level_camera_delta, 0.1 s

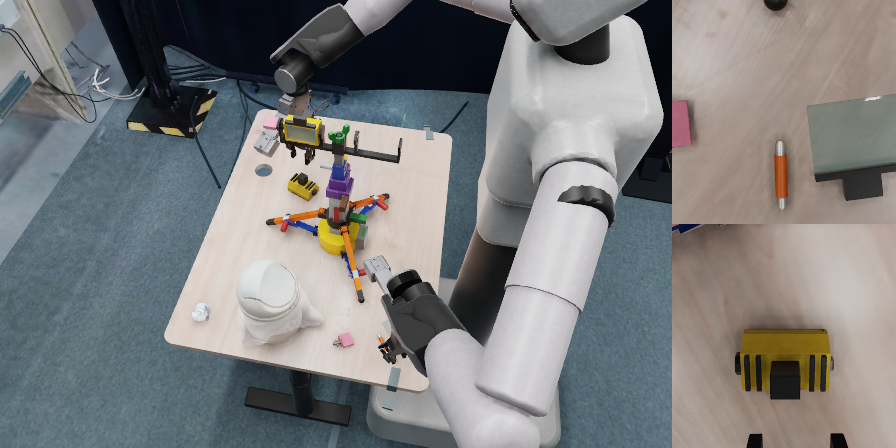R -89 995 958, 1 100 0, -81 1 59, 37. L 132 1057 443, 0 100 1, 92 0 38, 18. Camera 1121, 0 80 60, 100 0 0

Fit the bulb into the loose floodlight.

R502506495500499501501 L498500500500500500499
